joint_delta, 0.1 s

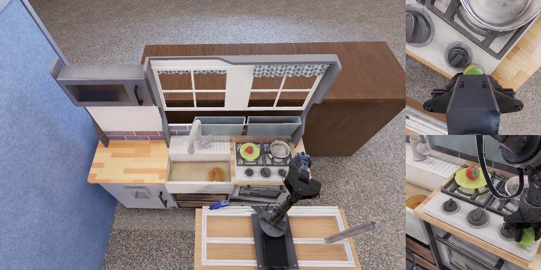R joints -29 6 35 1 46 -66, 238 -125 35, 1 -1 -100, 59 -80 1, 31. Camera -212 242 1057, 53 5 -84, 4 -100 -3

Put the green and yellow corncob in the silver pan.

R500469479497552499469
